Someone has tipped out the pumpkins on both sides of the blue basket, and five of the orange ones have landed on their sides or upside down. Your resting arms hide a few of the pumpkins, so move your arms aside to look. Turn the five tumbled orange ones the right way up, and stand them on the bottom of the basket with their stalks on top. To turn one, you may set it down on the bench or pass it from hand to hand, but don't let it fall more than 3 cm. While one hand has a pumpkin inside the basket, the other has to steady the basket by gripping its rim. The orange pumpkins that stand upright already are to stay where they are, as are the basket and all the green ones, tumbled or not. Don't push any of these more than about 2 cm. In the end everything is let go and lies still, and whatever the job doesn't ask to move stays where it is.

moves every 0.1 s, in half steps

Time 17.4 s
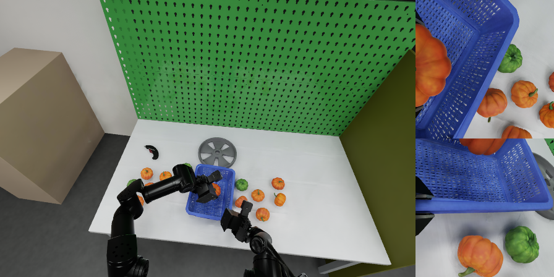C551 R542795362481570568590540484015e599748253 L522785388550584518533501406082e425726341

R500500500500500500485 L518554502
L525574503
L528588501
L528592501
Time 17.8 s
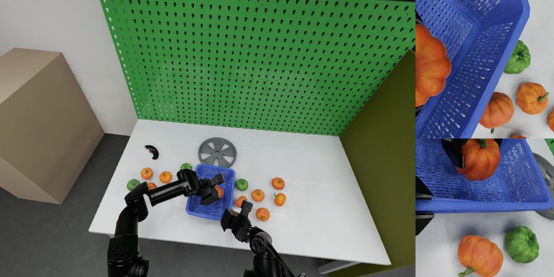C551 R542795362481570568590540484015e599748253 L527798390551584519533501406082e431730340

L524582501
L522574499
L518558500
L514546498
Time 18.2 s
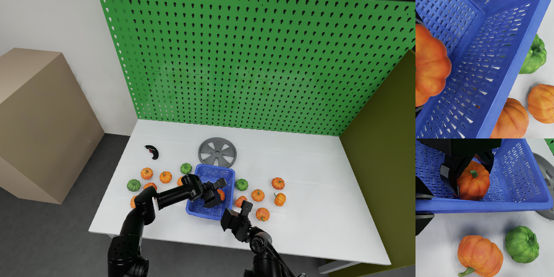C551 R542795362481570568590540484015e599748253 L530810391551584518533500406082e438734338

L508530499
L506520497
L503510496
L503506496
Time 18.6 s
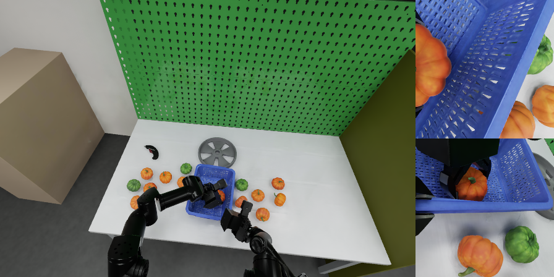C551 R542795362481570568590540484015e599748253 L531813391550585518533500406082e441735338

L503504496
L501504496
L501504496
L501504496
L502502498
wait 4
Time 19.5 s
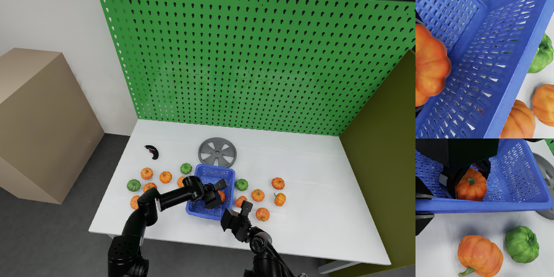C551 R542795362481570568590540484015e599748253 L532814391550585518533500406082e441735337

L500502500500498500514
L500502500500498500514
L500500498500500500511
hold
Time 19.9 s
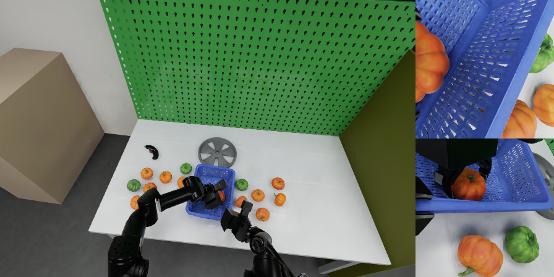C551 R542795362481570568590540484015e599748253 L532814390550585518534500406095e441735337

hold
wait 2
L498496502
L496492500
L492474499
